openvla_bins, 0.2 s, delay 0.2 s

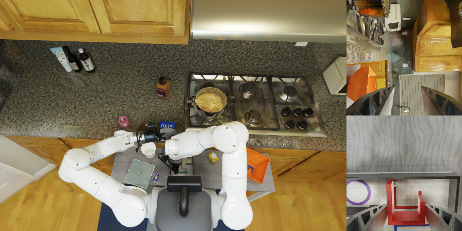R 14 303 1229, 1 51 86, -1 -86 51, 36. L 14 89 1103, 98 -18 1, -8 -47 -88, 29. Camera 1172, -1 -51 -86

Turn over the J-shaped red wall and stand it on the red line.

128 128 129 128 128 128 0 128 128 128 128 128 128 91
